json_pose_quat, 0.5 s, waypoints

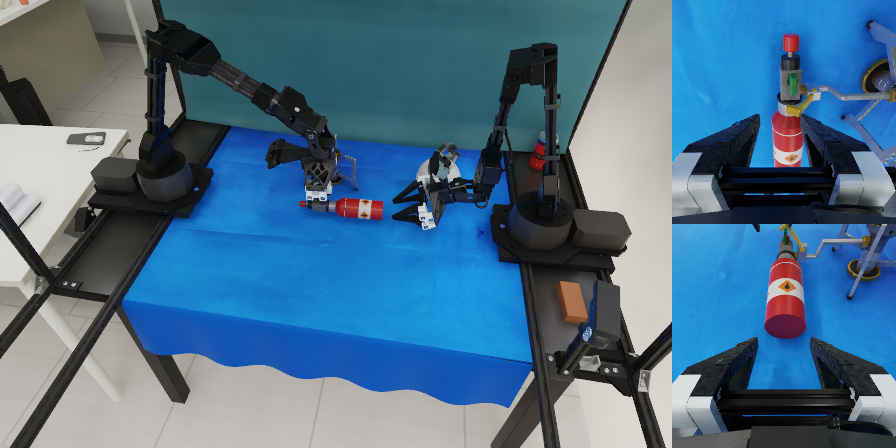R 16 -135 41, -5 93 -36, 100 5 0, 55. L -9 47 84, 14 -2 -99, 99 4 14, 41. Camera -819 -128 792, 70 13 -70, 17 -99 -1
{"right": {"position": [0.016, -0.135, 0.041], "rotation": [0.411, -0.568, -0.598, -0.390], "gripper": 0.055}, "left": {"position": [-0.009, 0.047, 0.084], "rotation": [0.058, 0.692, 0.718, 0.044], "gripper": 0.041}}

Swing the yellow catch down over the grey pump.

{"right": {"rotation": [0.413, -0.565, -0.598, -0.390], "gripper": 0.056}, "left": {"position": [-0.019, 0.047, 0.062], "rotation": [0.054, 0.694, 0.716, 0.055], "gripper": 0.040}}
